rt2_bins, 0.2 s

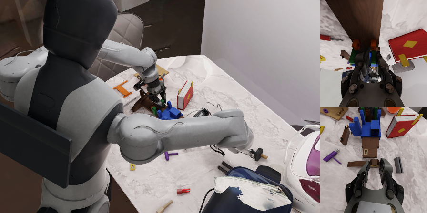R 457 -248 76, 30 80 -52, 96 -24 17, 29. L 515 -28 72, 5 -35 -94, 96 -25 15, 13. Camera -613 -669 1398, 60 35 -72, 50 -87 0

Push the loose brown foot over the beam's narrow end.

0 129 132 128 128 128 128 254 128 128 128 128 128 128 255
